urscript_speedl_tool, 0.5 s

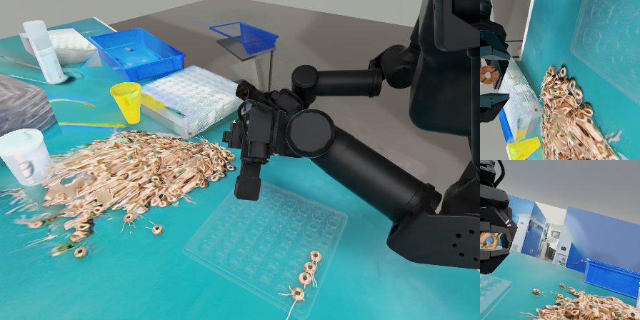R -4 430 660, -64 -6 -76, -24 96 13, 20. L -3 437 626, -21 59 78, -97 -22 -9, 43. Camera 590, 0 63 78, 100 0 0

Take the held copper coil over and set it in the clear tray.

speedl(in_tool([-0.003, -0.001, 0.002, 0.00, 0.00, 0.01]), a=5) # right
rq_move(237) # right
speedl(in_tool([-0.001, 0.000, 0.000, 0.00, 0.00, 0.00]), a=5) # left
rq_move(155) # left
